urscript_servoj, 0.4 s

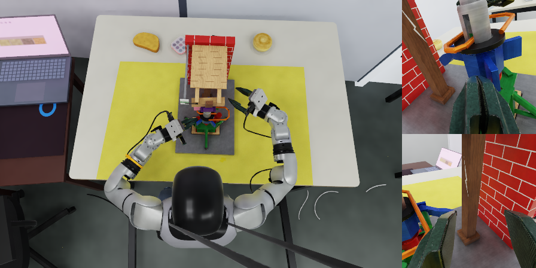R joints -49 -54 21 25 52 7 48, 401 -128 176, 58 81 -11, 82 -57 7, 44. L joints -35 48 -36 -7 -36 -2 -22, 325 12 124, 50 -86 -8, -85 -47 -24, 0. Camera -5 0 1024, 30 -1 -96, 0 -100 1
servoj([-0.8532, -0.9402, 0.3681, 0.4369, 0.8993, 0.1206, 0.8465]) # right
rq_move(114) # right
servoj([-0.6150, 0.8309, -0.6197, -0.1156, -0.6323, -0.0348, -0.3754]) # left
rq_move(255) # left

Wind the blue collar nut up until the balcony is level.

servoj([-1.0489, -0.8111, 0.3689, 0.6259, 0.9138, 0.1473, 0.9180]) # right
rq_move(109) # right
servoj([-0.6193, 0.8349, -0.6180, -0.1154, -0.6297, -0.0291, -0.3691]) # left
